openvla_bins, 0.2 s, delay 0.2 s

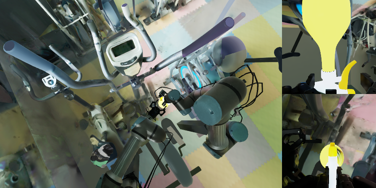R 221 61 1240, -1 18 98, 64 -76 15, 16. L 196 78 1280, 65 -75 14, -76 -64 11, 88. Camera 2074, 0 -19 -98

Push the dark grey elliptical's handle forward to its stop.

151 124 145 128 129 134 0 95 127 99 128 125 113 255
